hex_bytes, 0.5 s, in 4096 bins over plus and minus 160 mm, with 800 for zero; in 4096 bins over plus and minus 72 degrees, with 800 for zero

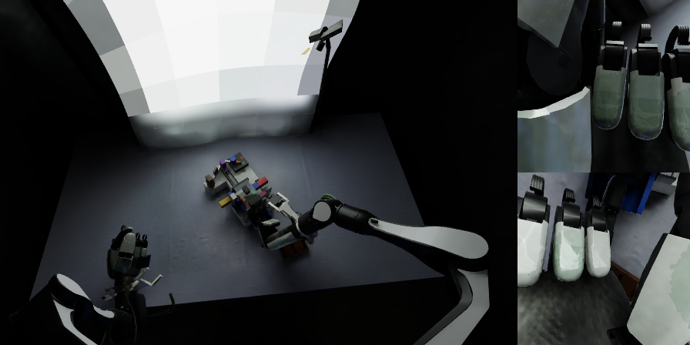R 26 864 303, 1 73 69, 49 -60 63, 49, tips 50 112 67, 57 41 74, 21 75 0, 32 74 -16, 44 72 -32. L -347 759 202, -8 -85 52, -38 51 77, 11, tips 37 -90 65, 38 -58 71, 15 -76 5, 31 -74 -7, 46 -73 -20. Camera 953, 0 89 45, 100 0 0

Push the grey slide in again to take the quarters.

8588208348008008006CB800800800800800800800800800800800800800800800800800800800800800D62800800800800800800800800800800800800800800800
